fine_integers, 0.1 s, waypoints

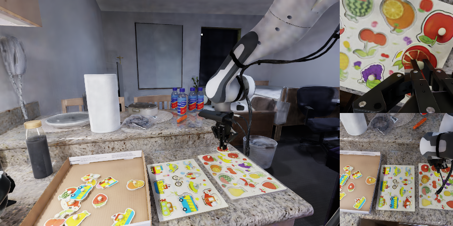R 526 -108 78, -3 -2 -100, 99 10 -3, 12. Camera 10 421 413, 87 -43 -25, -44 -90 0
52618,-10784,7794,-20984,-23241,493,1225

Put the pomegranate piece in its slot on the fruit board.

53361,-18629,4791,-21426,-23085,293,0
